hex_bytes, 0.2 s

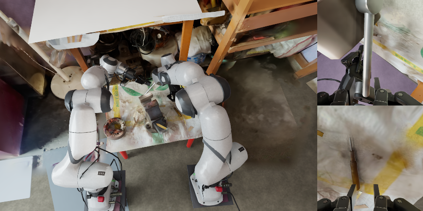R 125 1140 683, 26 87 -42, 84 1 54, 29. L -80 1066 791, 88 31 -36, 10 62 77, 32. Camera 1212, -1 87 50, 100 1 0

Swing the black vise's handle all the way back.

8028078068038027F8A9D7F98037FD800800800A22
